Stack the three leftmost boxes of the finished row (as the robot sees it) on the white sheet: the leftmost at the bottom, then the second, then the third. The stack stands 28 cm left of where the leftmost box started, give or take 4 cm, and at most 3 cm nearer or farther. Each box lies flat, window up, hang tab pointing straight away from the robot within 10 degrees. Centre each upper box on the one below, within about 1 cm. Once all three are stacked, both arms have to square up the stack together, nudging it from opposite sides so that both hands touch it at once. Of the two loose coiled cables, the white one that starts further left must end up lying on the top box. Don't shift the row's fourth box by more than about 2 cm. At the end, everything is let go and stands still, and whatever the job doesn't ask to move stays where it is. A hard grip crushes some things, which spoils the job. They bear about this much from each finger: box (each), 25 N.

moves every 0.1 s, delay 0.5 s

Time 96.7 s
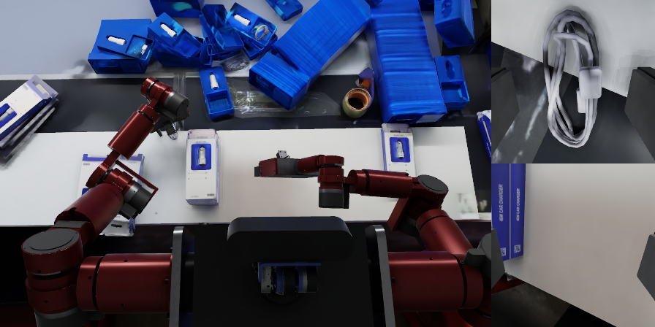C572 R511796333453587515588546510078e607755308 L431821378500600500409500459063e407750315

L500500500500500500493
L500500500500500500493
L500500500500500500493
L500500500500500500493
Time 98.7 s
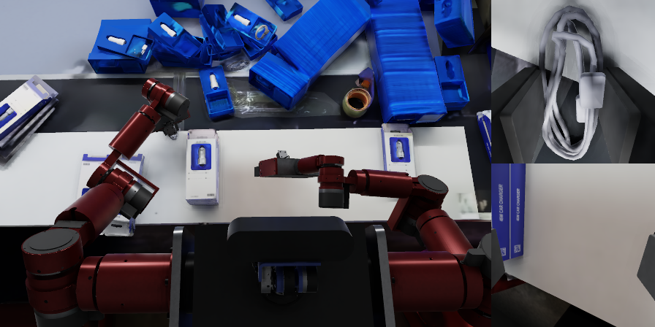C572 R511796333453587515588546510078e607755308 L431823378500600500409500459030e407750315

L500486501
L500486501
L500488501
L500494501
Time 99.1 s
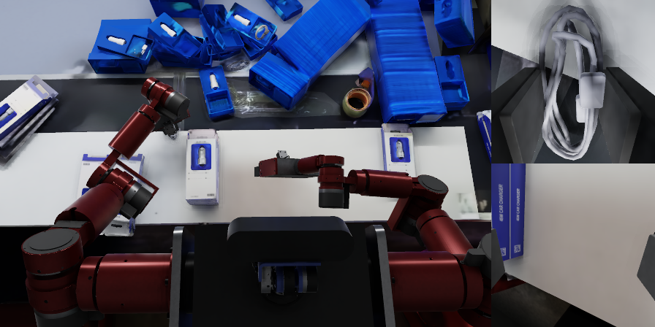C572 R511796333453587515588546510078e607755308 L431821378500600499409500459030e407749315

hold
hold
hold
L501495498
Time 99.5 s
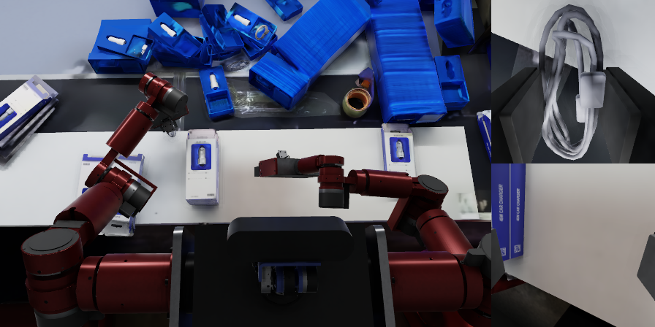C572 R511796333453587515588546510078e607755308 L431815378500600499409500459030e407749316

L503490495
L505489495
L505488495
L505488495
L504489495
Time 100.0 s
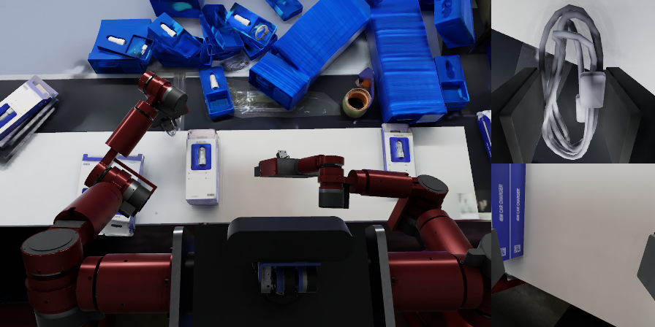C572 R511796333453587515588546510078e607755308 L431814378500600500409500459030e406749316

L505490494
L507492493
L508492492
L507492492
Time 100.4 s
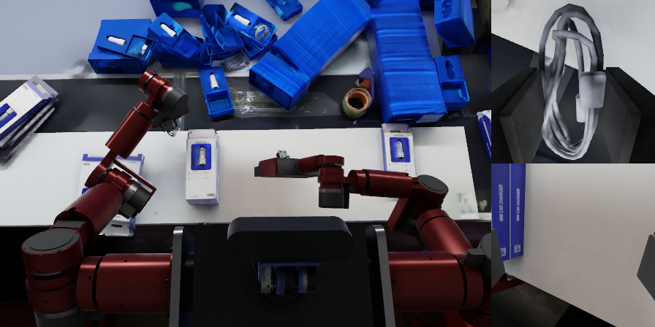C572 R511796333453587515588546510078e607755308 L432809376500600499409500459030e406750315

L507492492
L506493493
L507495493
L508495491
